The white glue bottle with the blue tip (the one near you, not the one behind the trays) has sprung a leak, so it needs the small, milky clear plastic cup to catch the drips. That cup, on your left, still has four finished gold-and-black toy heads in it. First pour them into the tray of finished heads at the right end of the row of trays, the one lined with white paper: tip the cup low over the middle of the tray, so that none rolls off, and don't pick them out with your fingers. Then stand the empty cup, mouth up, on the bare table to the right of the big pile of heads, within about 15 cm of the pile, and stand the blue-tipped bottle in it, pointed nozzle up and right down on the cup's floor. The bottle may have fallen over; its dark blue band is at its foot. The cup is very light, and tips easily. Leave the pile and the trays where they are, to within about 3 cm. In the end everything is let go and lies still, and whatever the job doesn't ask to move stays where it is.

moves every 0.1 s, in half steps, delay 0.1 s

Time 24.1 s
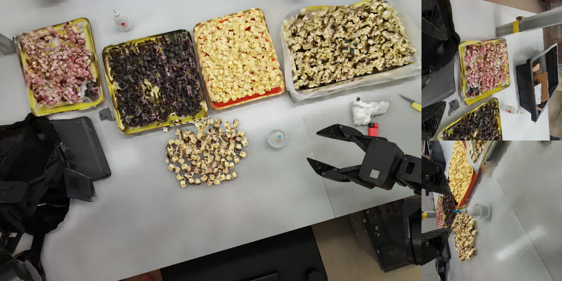C584 R540685261429564529462500407053e588629157 L389683266500558581600499500093e437642145

hold
hold
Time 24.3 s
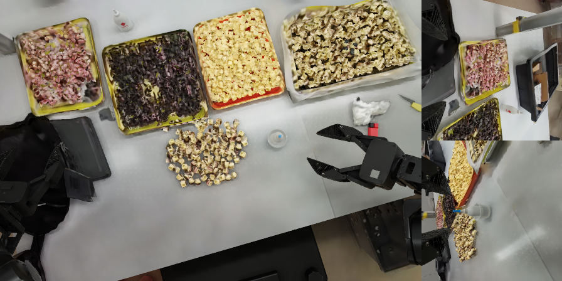C584 R540685261429564529462500407053e588629157 L389683266500558581600499500093e437642145

hold
hold
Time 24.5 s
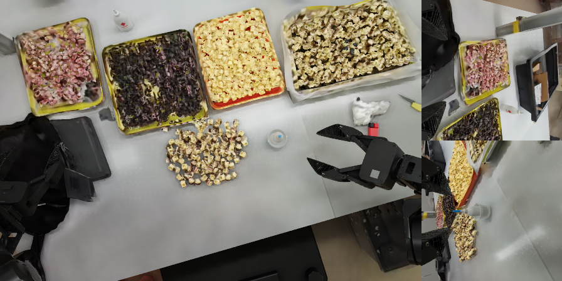C584 R540685261429564529462500407053e588629157 L389683266500558581600499500093e437642145

hold
hold
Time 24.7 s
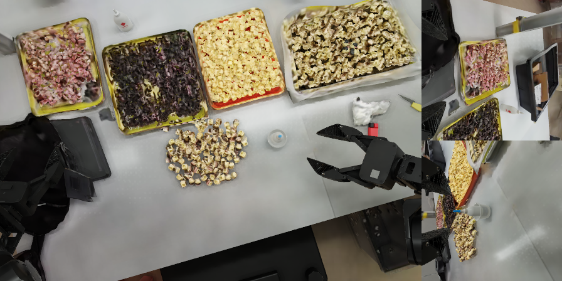C584 R540685261429564529462500407053e588629157 L389683266500558581600499500093e437642145

done
